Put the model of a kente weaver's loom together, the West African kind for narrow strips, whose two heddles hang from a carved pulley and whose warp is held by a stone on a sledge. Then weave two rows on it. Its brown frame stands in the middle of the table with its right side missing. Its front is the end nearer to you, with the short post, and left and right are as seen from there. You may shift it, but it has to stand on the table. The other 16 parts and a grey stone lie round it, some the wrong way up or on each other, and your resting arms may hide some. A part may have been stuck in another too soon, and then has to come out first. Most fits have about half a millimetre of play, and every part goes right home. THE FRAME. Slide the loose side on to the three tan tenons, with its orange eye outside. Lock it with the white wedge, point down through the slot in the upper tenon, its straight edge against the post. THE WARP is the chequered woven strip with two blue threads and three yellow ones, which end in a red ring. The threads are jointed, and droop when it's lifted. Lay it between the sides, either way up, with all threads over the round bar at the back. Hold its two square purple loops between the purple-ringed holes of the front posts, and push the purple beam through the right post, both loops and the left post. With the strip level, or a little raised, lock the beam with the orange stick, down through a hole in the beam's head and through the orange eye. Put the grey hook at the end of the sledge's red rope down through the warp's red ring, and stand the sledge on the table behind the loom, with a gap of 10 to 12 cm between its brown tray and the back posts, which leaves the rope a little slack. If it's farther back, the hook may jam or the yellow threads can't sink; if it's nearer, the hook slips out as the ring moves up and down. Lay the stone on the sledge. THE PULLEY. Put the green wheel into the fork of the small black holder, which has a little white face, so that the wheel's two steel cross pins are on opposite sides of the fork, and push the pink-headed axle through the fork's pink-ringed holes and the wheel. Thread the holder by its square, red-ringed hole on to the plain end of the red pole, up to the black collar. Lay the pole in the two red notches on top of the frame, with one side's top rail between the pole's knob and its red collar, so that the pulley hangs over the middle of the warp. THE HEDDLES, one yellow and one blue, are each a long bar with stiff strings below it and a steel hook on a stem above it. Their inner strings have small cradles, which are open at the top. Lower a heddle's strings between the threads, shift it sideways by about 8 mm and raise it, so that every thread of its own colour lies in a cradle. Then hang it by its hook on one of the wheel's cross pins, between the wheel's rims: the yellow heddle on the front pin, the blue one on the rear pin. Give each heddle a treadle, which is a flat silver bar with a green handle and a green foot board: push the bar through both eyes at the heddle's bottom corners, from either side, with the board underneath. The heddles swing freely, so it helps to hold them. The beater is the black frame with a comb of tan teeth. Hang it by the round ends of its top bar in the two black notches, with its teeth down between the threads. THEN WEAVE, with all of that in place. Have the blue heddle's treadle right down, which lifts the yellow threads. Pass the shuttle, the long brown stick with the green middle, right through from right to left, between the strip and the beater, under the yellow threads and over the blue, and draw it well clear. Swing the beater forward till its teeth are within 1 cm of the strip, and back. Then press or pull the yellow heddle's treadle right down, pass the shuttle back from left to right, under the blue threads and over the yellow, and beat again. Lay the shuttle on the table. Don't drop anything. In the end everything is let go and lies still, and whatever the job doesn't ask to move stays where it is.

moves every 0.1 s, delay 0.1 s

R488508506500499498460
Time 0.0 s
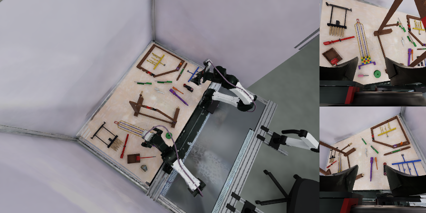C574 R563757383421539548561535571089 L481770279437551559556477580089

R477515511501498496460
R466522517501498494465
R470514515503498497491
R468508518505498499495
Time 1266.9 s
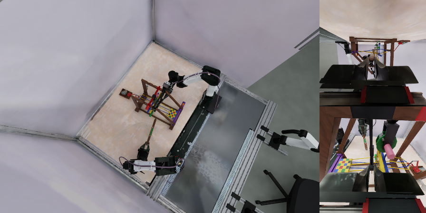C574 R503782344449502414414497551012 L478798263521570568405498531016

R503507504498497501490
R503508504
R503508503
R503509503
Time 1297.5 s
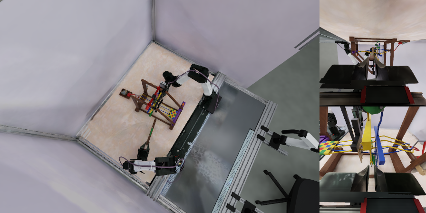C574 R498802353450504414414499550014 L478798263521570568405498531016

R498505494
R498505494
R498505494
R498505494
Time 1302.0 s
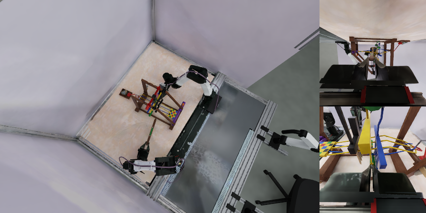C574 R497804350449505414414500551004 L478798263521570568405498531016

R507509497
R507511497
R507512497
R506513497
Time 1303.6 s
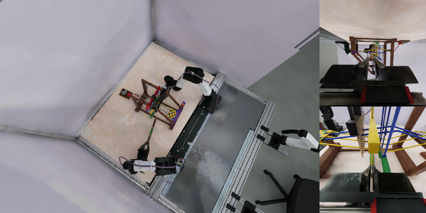C574 R499812349449505414414499551004 L478798263521570568405498531016

R502503500
R502503500
R502503500
R502503500
R502503500
R502503500
R502503500
R502503500
R502503500
R502503500
R502503500
R502503500
R502503500
R501503500
R501503500
R501503500
R501503500
R500502500
R500502500
R500503500
R500503500
R500502500
R500502500500500498514
R500501500500500498512
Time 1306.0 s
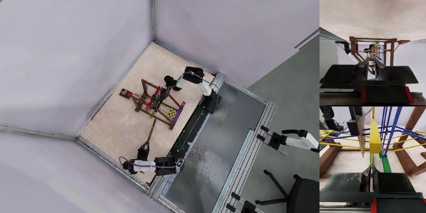C574 R500813349449504414414499551004 L478798263521570568405498531016

R502500504500500498510
R503496509
R506492515501500503500
R509489519501500505500
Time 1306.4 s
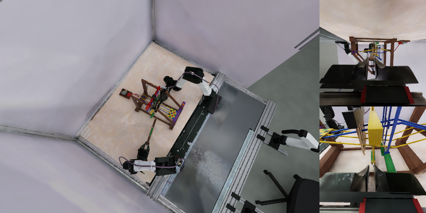C574 R501815349450506414414505551015 L478798263521570568405498531016

R513484525499502499500
R515480527497504492500
R516476526495505486500
R517476524494505483500
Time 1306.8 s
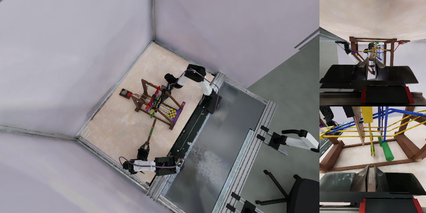C574 R506817356446509416417515554015 L478798263521570568405498531016

R515478521493506481500
R514478519492507480500
R513478517493508479500
R511477517493509479500
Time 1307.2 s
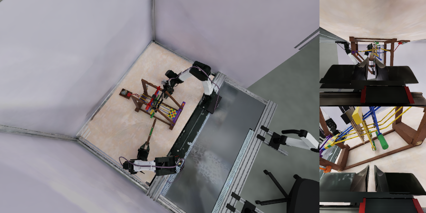C574 R512815361443514419428539557015 L478798263521570568405498531016

R507475517494509480500
R506474516494510480500
R505474515494511479500
R504473514494512479500
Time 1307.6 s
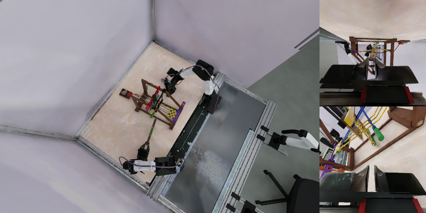C574 R516813364441522422445560558015 L478798263521570568405498531016

R503473514494512479500
R501473513495513479500
R500473512495513480500
R499473511495514480500
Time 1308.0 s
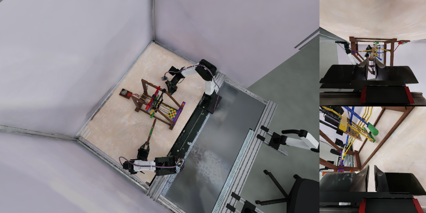C574 R520811366440532426469576557015 L478798263521570568405498531016

R498472511495515480500
R497473511495515480500
R496473511495516480500
R496473510496516480500
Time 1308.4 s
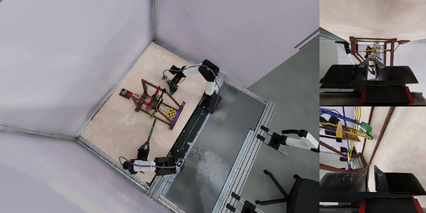C574 R522809366441541430496585553015 L478798263521570568405498531016

R496474509496517480500
R495474508496517481500
R494474507496517481500
R493475507497517481500
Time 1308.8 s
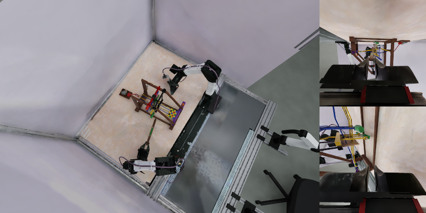C574 R524807367443551436525585545015 L478798263521570568405498531016

R492475506497518481500 L499501506499502500490
R492475503498518482500 L497501511499504500490
R492476501498518482500 L495502515499506500490
R491476501498518482500 L492503516499506500490
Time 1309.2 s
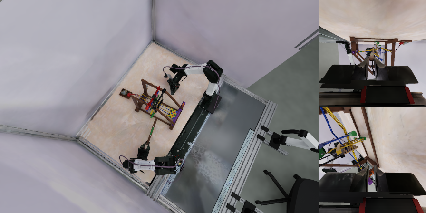C574 R524805367447561441552578534015 L478798264523570568406499534016

R490476502499519482500 L489503516499505501490
R490477502499519482500 L489502516499505501490
R490477501500520482500 L489501516499505501490
R490478501500520483500 L490501516500504501490
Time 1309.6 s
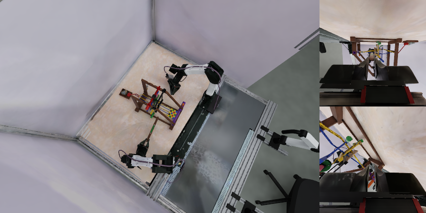C574 R524804366454570446573564521015 L477799269529570565409500541016

R490478502501521483500 L491501515500503501490
R490479502501521483500 L494501514500502501490
R489479502502522483500 L494500514
R489479501503522484500 L495499514500501502490
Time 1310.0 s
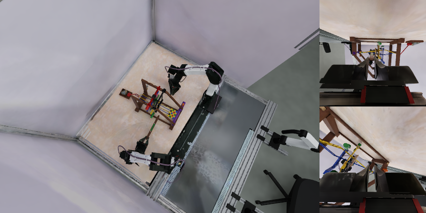C574 R524803365461578451587548508015 L477800273533570563411501545016

R489480501503522484500 L495499514
R490481501504522485500 L495498513
R490481503504518490500 L494498511
R490482502504518490500 L494498508
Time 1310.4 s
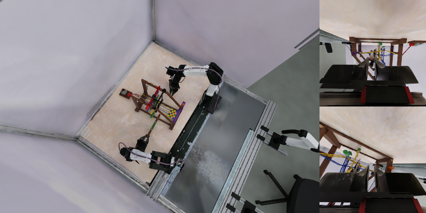C574 R523803363471586458596527489015 L478801276534571561412501547016

R490483502504520488500 L494497505
R488482500505522487500 L494497504
R488485499506523485500 L495496504
R491488501505518489500 L495496504
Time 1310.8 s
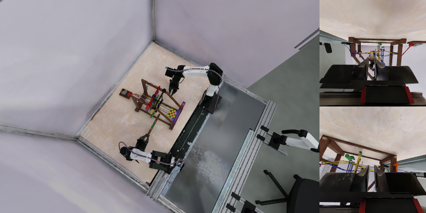C574 R522801362478591465596513474015 L477801277534571561412501547016

R493490503504513494500 L495496504
R495492505503508498500 L495496504
R495490505503504500500 L495496504
R494490504503502502500 L495496503
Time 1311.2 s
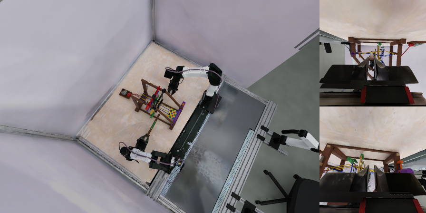C574 R521801362482593469593505463015 L477801277534571562412501547016

R493489504503502502500 L496497503
R492489503502501503500 L497497502
R492489503502501503500 L498498501
R492489503502501504500 L498498501
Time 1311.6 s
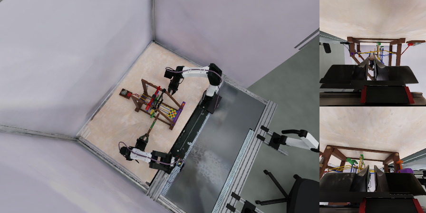C574 R522801362484594469593504463015 L477801278533571562411501546016

R491488503502501504500 L498498501
R491488503503501504500 L498497501
R491488503503501504500 L498498501
R491488503503501504500 L498498501
R491488503502501504500 L498498501
R491487503502501504500 L499498501
R492489502502500504500 L499498501
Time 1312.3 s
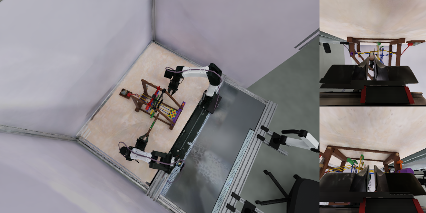C574 R522801362484594469592504462015 L477801278533571562411500546016

R494491502502500503500 L499498501
R495491501502500503500 L499498500
R495491501502500503500 L499498500
R495491501502500503500 L499498500
R495491501502500503500 L499498500
R495491501502500503500 L499498500
R495492501501500503500 L499498500
R497493501 L499498500
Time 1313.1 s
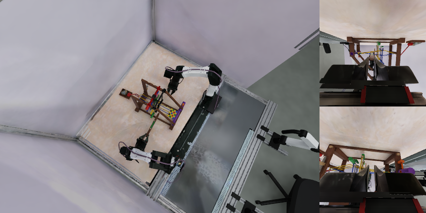C574 R520800363482594471592506462015 L476800278533571563411500546016

R499495501
R499495501
R499495501
R499495501
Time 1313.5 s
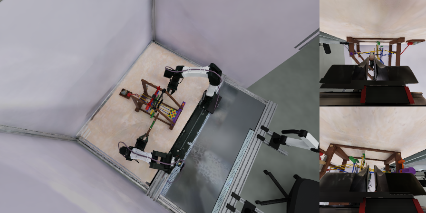C574 R520799363482594471592506462015 L476800278532571563411499546016

R499496501
R498496498501503499518 L503499503
R496497494502506497517 L505498507
R494497491502509495513 L507498510501500500490
R494499490502511493500 L508499512
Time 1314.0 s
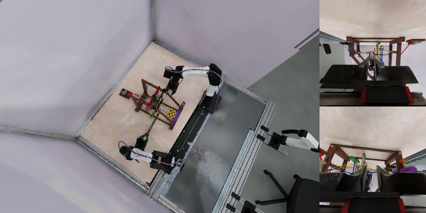C574 R519799362482594472592505460031 L476799279532571563411498547016

R496500495502509494500 L509502512
R498502500501507496500 L510505511
R500504502501504497500 L511506511500498497490
R501505502500503497500 L510506511499498497490
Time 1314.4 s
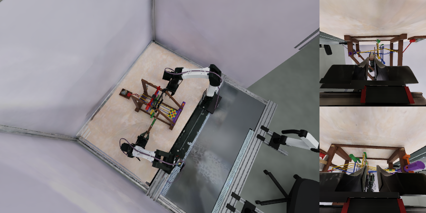C574 R518797359483595474589503454032 L478798283531571563412496547016

R501505502 L510506511
R501505501 L510506512
R501504501 L510506511
R501504501 L509506510
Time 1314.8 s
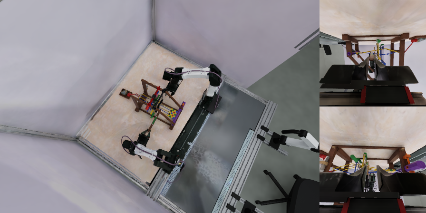C574 R518797359484595475588502453032 L480798287531571563412496547016

R501504501 L508505508
R500504501 L508505507
R500504501 L508505507
R500504501 L509505507
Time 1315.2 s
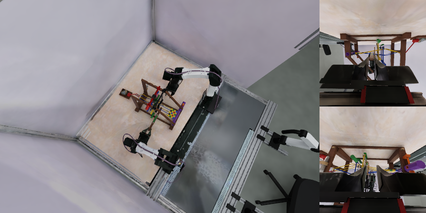C574 R518798359484595475588502453032 L481798290531571563412497547016

R500504501 L507506505
R500504501 L506506502
R500503501 L504506500
R500502501 L505506500
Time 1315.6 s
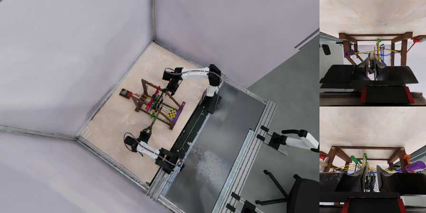C574 R518798359485596475588501453032 L482798291530571563411497546016

L505505500
L505505499
L505505499
L505505499
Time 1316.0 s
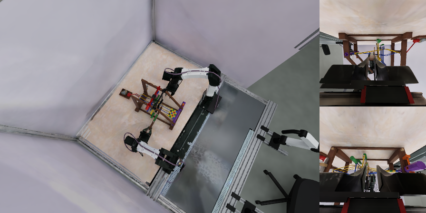C574 R518799359485596475588501453032 L482798291530571563411497546016

L505505499
L505505499
L505505499
L504504499
L502503500
L501502500
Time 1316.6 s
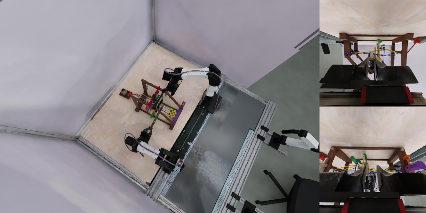C574 R518799359485596475588501453032 L483799291531571563411499546016

hold
hold
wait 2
L503502507
L507502513500501501490
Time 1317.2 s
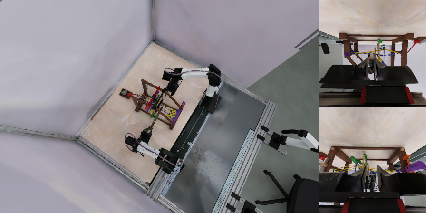C574 R518799359485596475588501453032 L483799291531571563411499546016

L509502519
L509502520
L506502521
L505502521
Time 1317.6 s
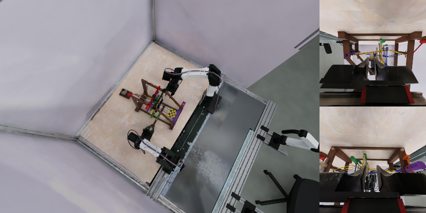C574 R518799359485596475588501453032 L488800296534571562412499548016

L504501521
L504501521
L502501520
L501502518500497502490
